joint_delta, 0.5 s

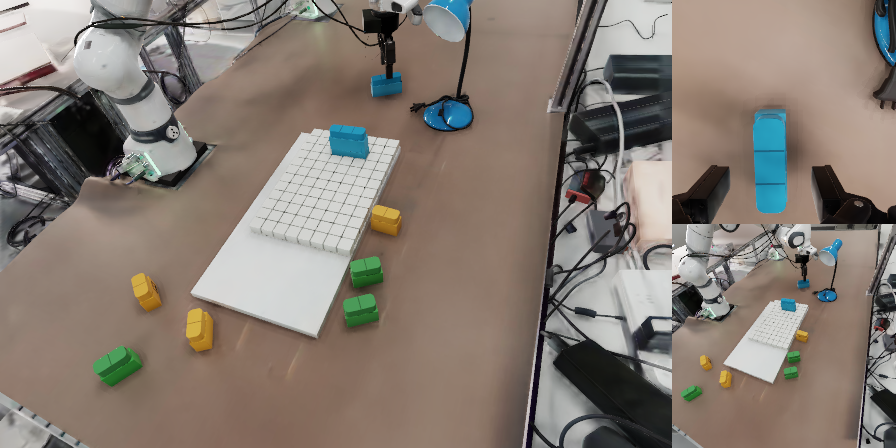R joints 29 39 18 -93 -15 129 25, 497 479 80, -1 0 -100, 47 -89 0, 63. Camera 857 -626 722, -33 57 -75, 92 37 -12

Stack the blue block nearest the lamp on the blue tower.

R509542489499487544508499
